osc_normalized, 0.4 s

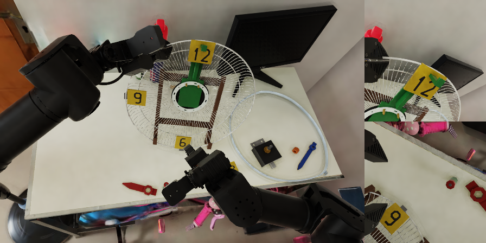R 397 -213 117, 33 -18 -93, 84 51 19, 73. L 661 -118 364, 62 -63 -47, -76 -32 -57, 3. Camera 158 -11 893, 44 -20 -87, -15 -98 14

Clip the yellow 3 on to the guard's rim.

[-0.130, -0.129, 0.025, 0.266, 0.067, -0.365, -0.37, 0.000, 0.000, 0.000, 0.000, 0.000, 0.000, 1.00]
